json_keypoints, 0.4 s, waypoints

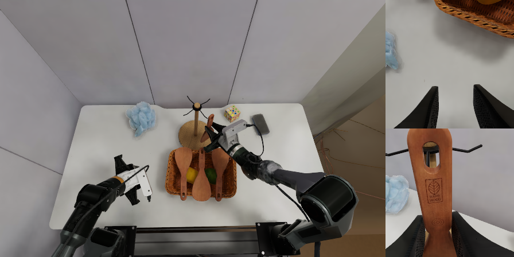R 385 -53 218, 80 56 -22, 57 -82 -2, 25. L 209 217 205, 48 -20 -85, -85 -34 -40, 35. Camera 20 33 915, 46 -2 -89, -3 -100 1
{"right": {"points": [288.8, -120.5, 244.0, 372.0, -35.0, 218.1, 397.5, -71.8, 217.1]}, "left": {"points": [150.9, 241.3, 306.8, 185.6, 207.7, 193.6, 232.2, 226.6, 215.5]}}

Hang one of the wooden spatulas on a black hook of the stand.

{"right": {"points": [284.6, -118.9, 233.5, 373.0, -42.6, 204.3, 384.6, -58.8, 203.8]}, "left": {"points": [150.4, 241.6, 307.0, 185.8, 208.3, 194.0, 231.4, 227.0, 215.6]}}
